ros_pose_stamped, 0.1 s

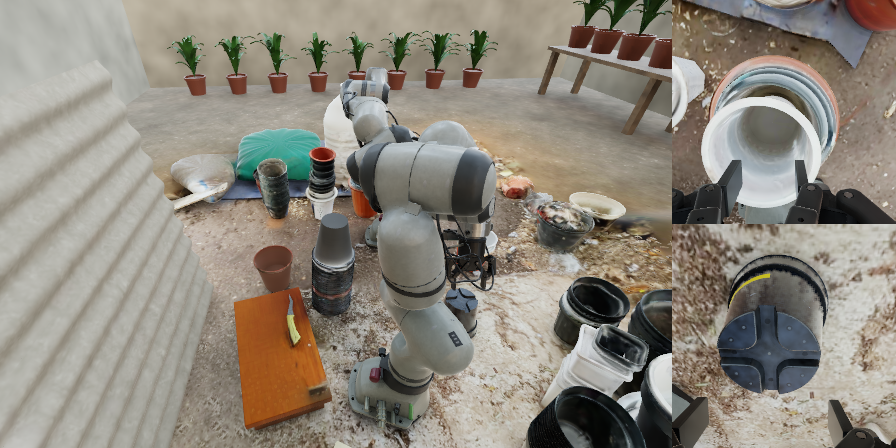R 184 -73 174, 7 -38 -92, 98 18 0, 88. L -157 549 319, 0 0 -100, 90 45 0, 43. Camera -121 -803 932, -11 79 -60, 99 14 0
right_pose: {position: {x: 0.1845, y: -0.0735, z: 0.1738}, orientation: {x: 0.627, y: 0.754, z: -0.126, w: 0.151}}
right_gripper: {position: 0.0882}
left_pose: {position: {x: -0.1570, y: 0.5491, z: 0.3185}, orientation: {x: -0.526, y: -0.850, z: 0.001, w: 0.000}}
left_gripper: {position: 0.0434}

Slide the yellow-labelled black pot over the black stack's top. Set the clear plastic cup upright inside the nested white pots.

right_pose: {position: {x: 0.1836, y: -0.0795, z: 0.1665}, orientation: {x: 0.639, y: 0.743, z: -0.130, w: 0.152}}
left_pose: {position: {x: -0.1594, y: 0.5471, z: 0.3100}, orientation: {x: -0.526, y: -0.850, z: 0.002, w: -0.009}}
left_gripper: {position: 0.0443}
